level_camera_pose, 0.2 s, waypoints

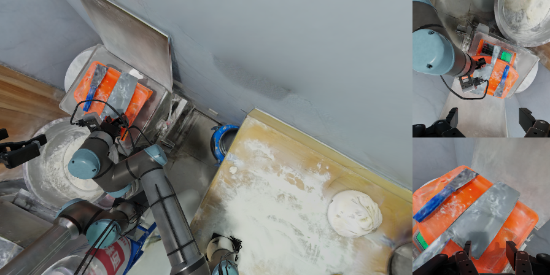R -361 762 143, -10 80 59, 97 -5 23, 54. L -421 442 40, 7 87 48, -99 1 14, 88. Camera 1023, 1 100 8, 100 -1 0
R410690286490580559597495523054 L395611260507587548401501514088

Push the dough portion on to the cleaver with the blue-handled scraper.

R383692298514567573599497484054
